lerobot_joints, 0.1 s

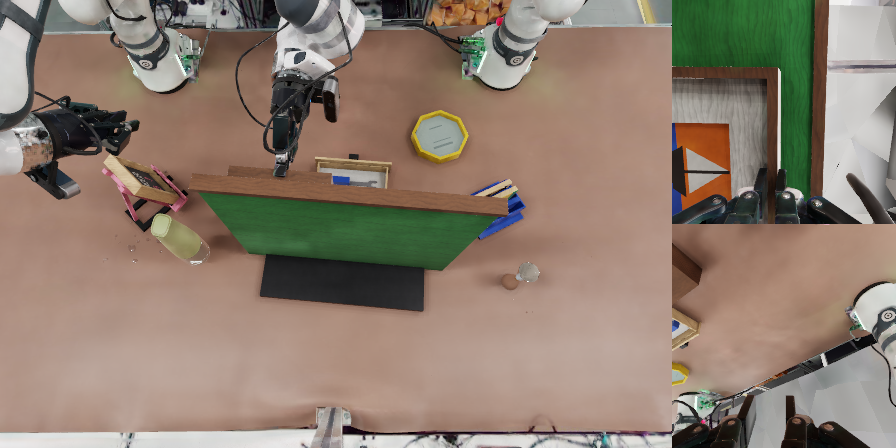R joints -119 -28 106 -90 40 53 29, 426 -383 395, -65 35 -68, -57 -81 13, 26. L joints -91 29 35 -97 92 134 144, 533 -82 389, 99 -10 -12, 12 -2 99, 8. Camera 870 30 1042, -34 -1 -94, 0 100 -2
{"right_j1.pos": -119.0, "right_j2.pos": -28.2, "right_j3.pos": 106.4, "right_j4.pos": -89.9, "right_j5.pos": 39.9, "right_j6.pos": 52.8, "right_j7.pos": 28.7, "right_grip.pos": 30, "left_j1.pos": -90.6, "left_j2.pos": 29.2, "left_j3.pos": 35.0, "left_j4.pos": -96.9, "left_j5.pos": 91.7, "left_j6.pos": 134.1, "left_j7.pos": 144.0, "left_grip.pos": 10}

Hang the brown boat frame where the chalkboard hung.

{"right_j1.pos": -119.0, "right_j2.pos": -28.2, "right_j3.pos": 106.4, "right_j4.pos": -89.9, "right_j5.pos": 39.9, "right_j6.pos": 52.8, "right_j7.pos": 28.7, "right_grip.pos": 30, "left_j1.pos": -91.1, "left_j2.pos": 29.2, "left_j3.pos": 35.1, "left_j4.pos": -97.6, "left_j5.pos": 92.1, "left_j6.pos": 133.6, "left_j7.pos": 142.8, "left_grip.pos": 0}
